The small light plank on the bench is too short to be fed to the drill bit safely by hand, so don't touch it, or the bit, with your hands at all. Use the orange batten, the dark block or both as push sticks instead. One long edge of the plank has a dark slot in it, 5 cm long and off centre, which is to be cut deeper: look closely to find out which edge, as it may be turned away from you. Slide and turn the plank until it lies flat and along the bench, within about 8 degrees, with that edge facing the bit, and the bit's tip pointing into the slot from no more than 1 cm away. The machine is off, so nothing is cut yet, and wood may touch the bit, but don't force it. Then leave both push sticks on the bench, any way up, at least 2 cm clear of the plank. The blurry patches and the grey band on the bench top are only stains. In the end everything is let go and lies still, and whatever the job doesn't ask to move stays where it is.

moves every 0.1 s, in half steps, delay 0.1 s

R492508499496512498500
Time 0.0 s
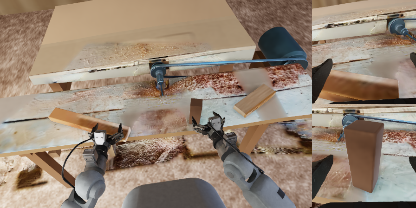C553 R540703393476527593597501525101e615715257 L436699382504523597600499496100e393716234

R486516499490526495500
R466516496488526499500e431550565
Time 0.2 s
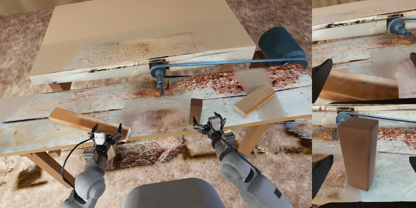C553 R541705393484530594599500517101e611718259 L436699382504523597600499496100e393716234

R464510497490526501500e433540571
R470510500490524499500
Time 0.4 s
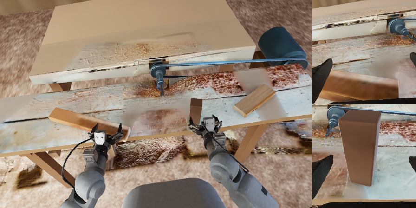C553 R539707393494534594600500506101e603723265 L436699382504523597600499496100e393716234

R470512498492518501500
R478510500494516502500
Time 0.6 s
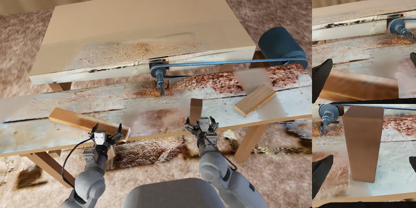C553 R537708393503538593600500497101e596727271 L436699382504523597600499496100e393716234

R486508501496510502500e491494539
R486506501496508502500e495492542
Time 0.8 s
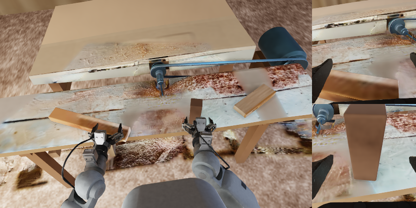C553 R535709393507540592600500492101e592728274 L436699382504523597600499496100e393716234

R494506502494512500500
R482510501494514502500
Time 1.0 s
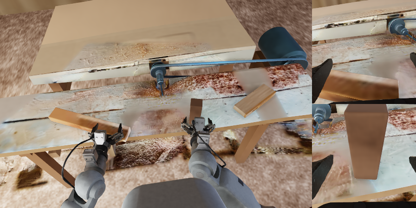C553 R535710393511541591599500488101e591728278 L436699382504523597600499496100e393716234

R484510501494514502500e461504535
R490508499496506500500e488496527
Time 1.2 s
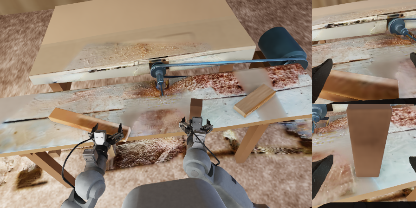C553 R534711393516543589598500483101e586730281 L436699382504523597600499496100e393716234

R496498502
hold
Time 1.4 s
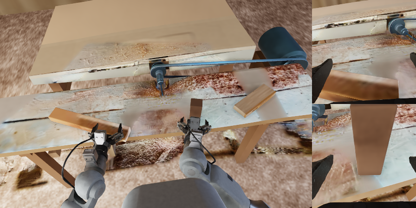C553 R533711393517544588598500481101e584729283 L436699382504523597600499496100e393716234

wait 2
R503508520
R506514534
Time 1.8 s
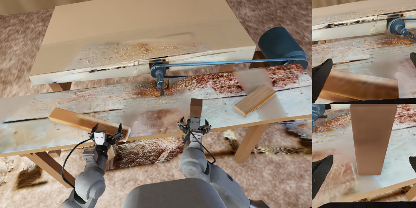C553 R532712393517544588598500482101e585729283 L436699382504523597600499496100e393716234

R513516539
R512512531e526478528
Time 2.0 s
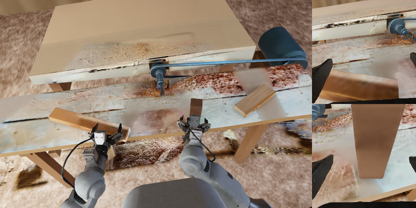C553 R533713397516544588598500482101e586728285 L436699382504523597600499496100e393716234

R508508527e528476530
R506504523
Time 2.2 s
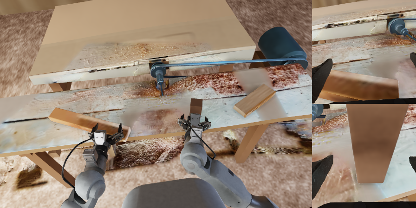C553 R534715400517544588598500481101e588726287 L436699382504523597600499496100e393716234

R503506516
R503506514
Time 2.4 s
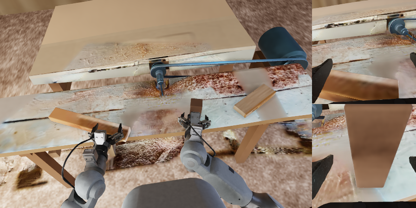C553 R534715402517544588598500481101e589725288 L436699382504523597600499496100e393716234

R503504514e517482519
R505504516e521478521
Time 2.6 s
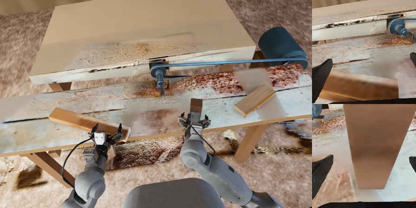C553 R534716403517544588598500482101e590724289 L436699382504523597600499496100e393716234

R507502515
R501502508500502500460
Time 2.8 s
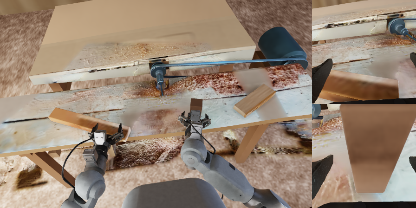C553 R535716404517544588598500481101e592722291 L436699382504523597600499496100e393716234

R500502502500502500460
R498500500500500502460e504496504
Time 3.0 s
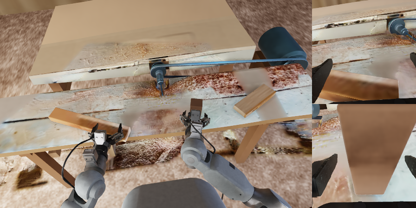C553 R535716405517544588598499481082e592722291 L436699382504523597600499496100e393716234

R498500500500500502460
R502498502500500500460
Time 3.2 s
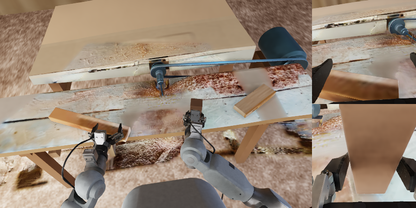C553 R535717405517544588598500481058e592722292 L436699382504523597600499496100e393716234

R500498502500500500460
R500496500502500500460
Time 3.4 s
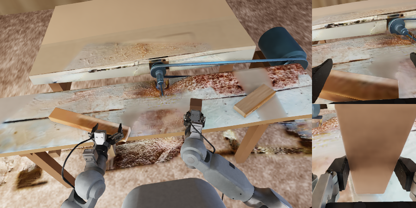C553 R535717405517544588598500481055e592722292 L436699382504523597600499496100e393716234

R500496500502500500460
hold
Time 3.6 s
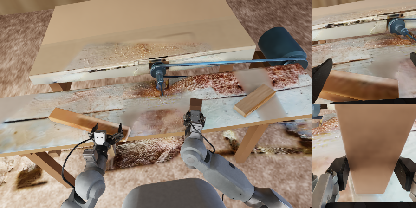C553 R535717405517544588598500481055e593722292 L436699382504523597600499496100e393716234

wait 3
R528484504500504500490
R554472506500510500490
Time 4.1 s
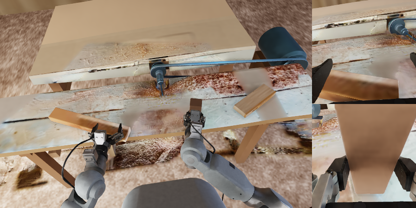C553 R535716405517544588598500481055e593721292 L436699382504523597600499496100e393716234

R548472505500510500490
R546476503500508500490e528480508
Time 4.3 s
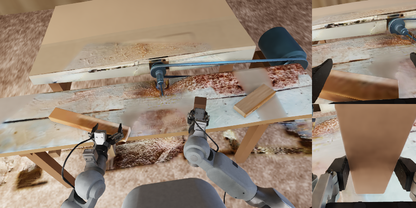C553 R541714405520544587597500477055e594721292 L436699382504523597600499496100e393716234

R558476502500510500490e540472505
R576468503502514500490
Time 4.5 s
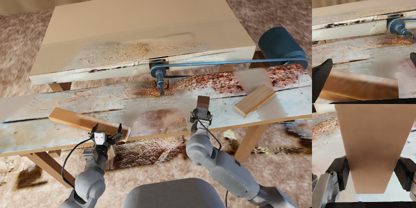C553 R545713405523545586597500475055e597719292 L436699382504523597600499496100e393716234

R544480501502508500490
R548484499502510500490
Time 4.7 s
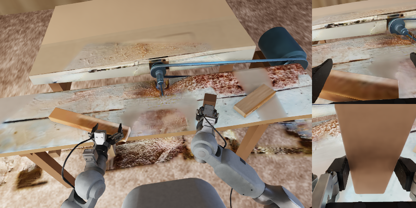C553 R552710406526545586596500471055e600717292 L436699382504523597600499496100e393716234

R560488498500512500490e532478496
R578482500500516500490e540470497
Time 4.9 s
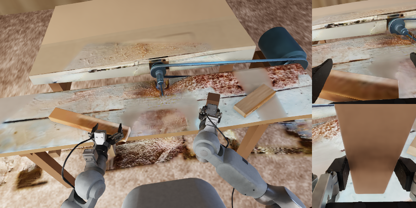C553 R556709405529545585595500468055e602716292 L436699382504523597600499496100e393716234

R552484502502510500490
R548486499502510500490
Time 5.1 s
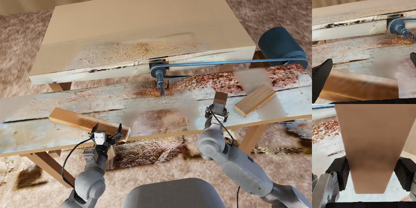C553 R564708405533545583593500463055e605713292 L436699382504523597600499496100e393716234

R562490498500512500490
R578488498500516500490
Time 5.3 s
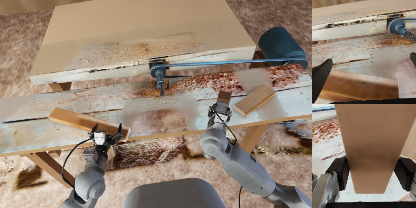C553 R568707405535544582592500461055e607712291 L436699382504523597600499496100e393716234

R554492498500512500490e487520483
R550500498500512500490
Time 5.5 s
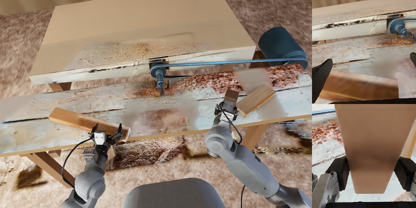C553 R575705405540544581590500456055e608713289 L436699382504523597600499496100e393716234

R562500498500514500490
R580496500500518500490
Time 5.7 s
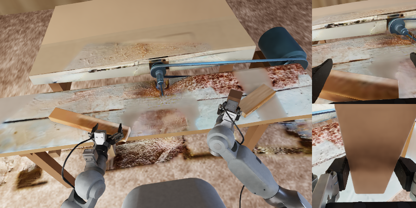C553 R580705405542544579588500453055e606714287 L436699382504523597600499496100e393716234

R556496498500512500490e489514489
R552502500498512502490
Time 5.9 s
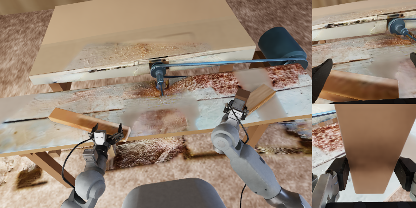C553 R587704405547543577585500448055e606715286 L436699382504523597600499496100e393716234

R562504500498514502490
R578500500500518500490e512492495
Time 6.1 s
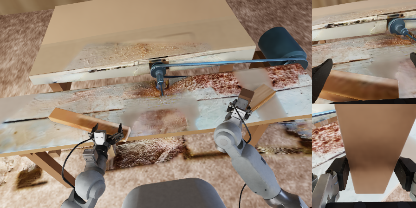C553 R592704405549544575583500445055e605716285 L436699382504523597600499496100e393716234

R554500498500512498490
R554502500500512500490
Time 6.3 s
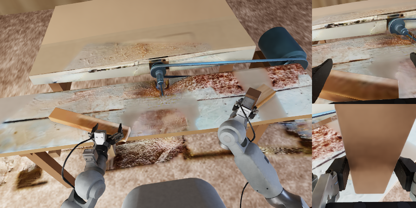C553 R599704405553544572580500440055e606716285 L436699382504523597600499496100e393716234

R566504503500514500490
R582504504500518500490e532472498
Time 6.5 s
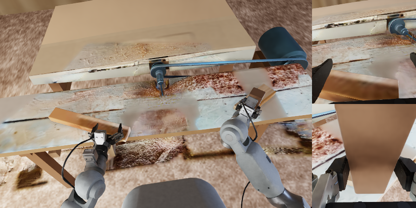C553 R604705405556544570578500437055e607715284 L436699382504523597600499496100e393716234

R554504502500512500490e532472500
R554504504498510498490
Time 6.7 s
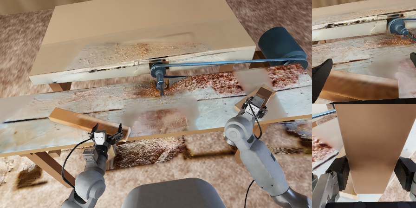C553 R611705405560544567574501433055e610713284 L436699382504523597600499496100e393716234

R562510508498512500490
R578510509500516500490
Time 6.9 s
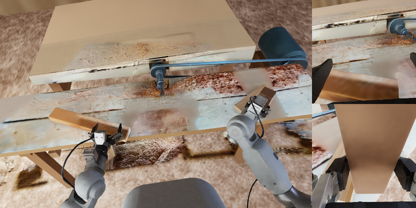C553 R616706406562544565572500431055e612711284 L436699382504523597600499496100e393716234

R554504508500512500490
R551510514500510500490
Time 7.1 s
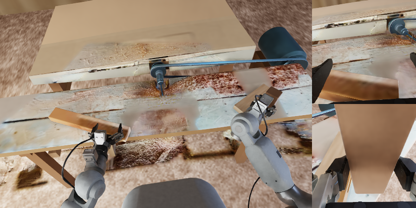C553 R622707407565544562569500427055e612710285 L436699382504523597600499496100e393716234

R558514524500512500490e509484513
R570520525500514500490e507484519
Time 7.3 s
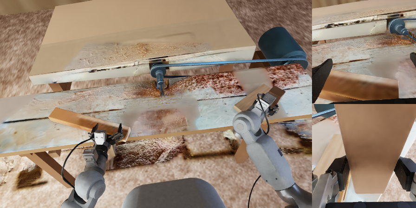C553 R627708408567544560566500425055e613710286 L436699382504523597600499496100e393716234

R558524536500512500490
R543534547498512500490
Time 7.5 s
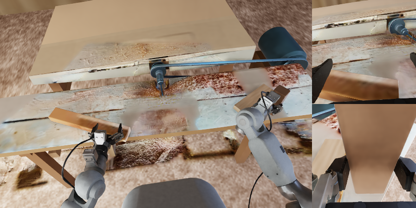C553 R634709411570544557563500422055e613708288 L436699382504523597600499496100e393716234

R512528557498500500490
R490518559498488500490
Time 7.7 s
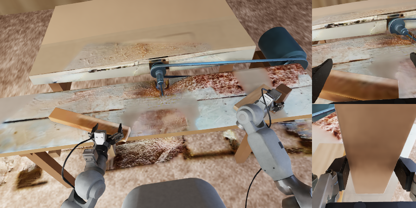C553 R637712416571544555561500421055e611708291 L436699382504523597600499496100e393716234

R478504559500482500490
R472500560500478500490
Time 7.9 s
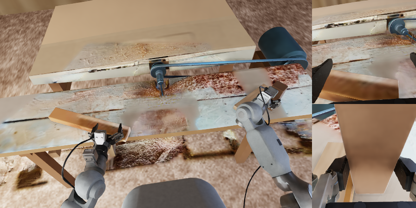C553 R635714423568544559565500424055e611707293 L436699382504523597600499496100e393716234

R466500560500474500490
R466500556500472500490
